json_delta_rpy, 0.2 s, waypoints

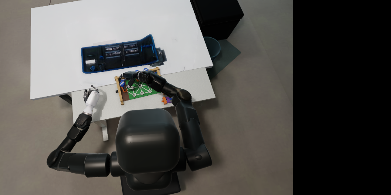R 467 124 105, -45 64 -63, 81 58 0, 51, tips -34 81 169, -36 150 180, -33 94 115, -52 95 113, -70 99 108. L 440 329 154, 88 43 -19, 47 -87 17, 34, tips 3 88 164, 5 144 178, 14 99 112, 32 102 111, 50 107 111. Camera 25 -5 1151, 31 -2 -95, -8 -100 -1

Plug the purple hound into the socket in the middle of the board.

{"right": {"position": {"x": 5.8, "y": -9.7, "z": 19.4}, "rotation": {"roll": -0.4, "pitch": 0.6, "yaw": -0.1}, "grip": 0.66, "thumb": {"thumb_x": 0.0, "thumb_y": 0.7, "thumb_z": -0.1}, "index": {"index_x": 0.0, "index_y": -0.5, "index_z": 0.0}, "little": {"little_x": 0.0, "little_y": 0.0, "little_z": -0.1}}, "left": {"position": {"x": -0.1, "y": 0.1, "z": -0.1}, "rotation": {"roll": 0.1, "pitch": 0.1, "yaw": 0.0}, "grip": 0.48, "thumb": {"thumb_x": 0.0, "thumb_y": 0.6, "thumb_z": -0.1}, "index": {"index_x": 0.0, "index_y": -1.1, "index_z": -0.2}}}
